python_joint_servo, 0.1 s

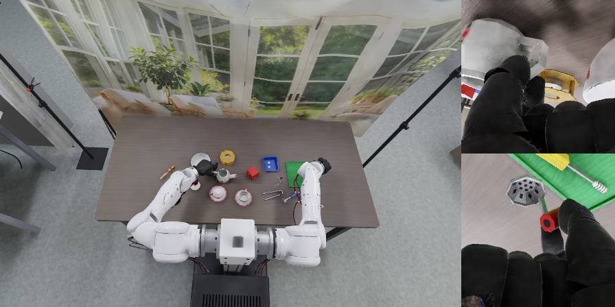R joints -76 -65 88 -76 -73 42 35, 516 -488 79, 50 14 -85, -24 97 2, 9, tips 17 -131 191, 17 -155 186, -3 -123 118, 10 -123 107, 24 -121 99. L joints 72 -51 -47 -77 40 -20 -1, 478 117 59, -10 -69 -72, 99 -14 0, 8, tips -13 131 192, -16 148 189, -28 122 116, -12 121 111, 6 120 103. Camera -155 36 1408, 49 -1 -87, 2 -100 2
right.servo_j([-1.333, -1.138, 1.538, -1.322, -1.265, 0.726, 0.608])
right.gripper.move(0.009)
right.move_thumb(0.017, -0.131, 0.191)
right.move_index(0.017, -0.155, 0.186)
right.move_middle(-0.003, -0.123, 0.118)
right.move_ring(0.010, -0.123, 0.107)
right.move_little(0.024, -0.121, 0.099)
left.servo_j([1.263, -0.893, -0.814, -1.339, 0.693, -0.341, -0.019])
left.gripper.move(0.008)
left.move_thumb(-0.013, 0.131, 0.192)
left.move_index(-0.016, 0.148, 0.189)
left.move_middle(-0.028, 0.122, 0.116)
left.move_ring(-0.012, 0.121, 0.111)
left.move_little(0.006, 0.120, 0.103)

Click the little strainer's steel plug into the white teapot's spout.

right.servo_j([-1.389, -1.138, 1.515, -1.408, -1.267, 0.713, 0.623])
right.gripper.move(0.000)
left.gripper.move(0.000)
left.move_index(-0.016, 0.149, 0.190)
